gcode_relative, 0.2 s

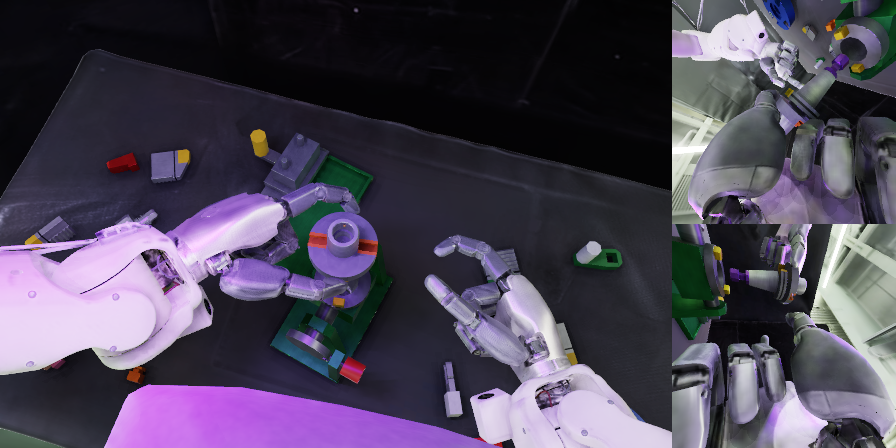R 406 -58 204, 20 97 13, -83 10 54, 46, tips -49 -66 202, -45 -119 202, -21 -75 99, -2 -79 92, 15 -87 82. L 389 52 238, 7 -86 -50, 100 8 1, 69, tips -56 60 201, -57 144 201, -20 75 102, 0 77 96, 19 83 84. Camera 187 3 796, 38 9 -92, 24 -97 0

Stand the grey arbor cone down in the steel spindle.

T1 G91 G1 X0.0 Y0.0 Z0.0 A0.0 B0.0 C0.0 S48.2
T2 G91 G1 X1.1 Y-0.8 Z-12.0 A0.0 B0.0 C-1.4 S25.5
